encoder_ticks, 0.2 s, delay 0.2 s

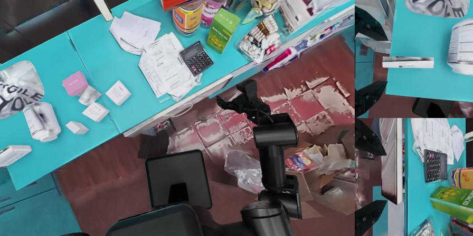R joints 9 -29 -16 -129 -11 68 32, 451 -332 -10, 66 24 -71, 34 -94 0, 103. L joints 37 78 50 -64 -4 -9 -92, 274 715 96, 5 -10 -99, -90 -44 -1, 97. Camera 248 -69 769, 14 -1 -99, -16 -99 -1
2154,1722,1870,580,1918,2818,2413,103,2472,2931,2613,1319,2007,1948,1003,97

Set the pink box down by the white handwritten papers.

2154,1722,1870,580,1918,2818,2413,103,2501,2938,2630,1318,2014,1946,1006,96
